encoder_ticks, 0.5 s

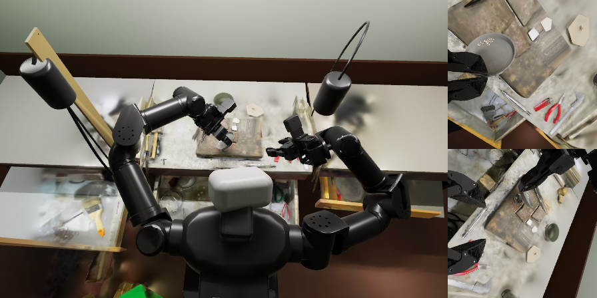R joints -55 -62 27 -126 -142 72 -61, 415 -156 240, 53 38 -76, 59 -81 1, 58. L joints 65 149 70 -86 130 62 10, 471 35 151, 9 -38 -92, -71 -67 21, 4. Camera -132 16 1151, 50 3 -87, 5 -100 -1
1418,1344,2352,615,437,2871,1355,58,2784,3746,2843,1065,3530,2758,2165,4

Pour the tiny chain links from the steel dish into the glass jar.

1418,1344,2352,615,437,2871,1355,60,2811,3719,2861,1064,3523,2727,2124,0
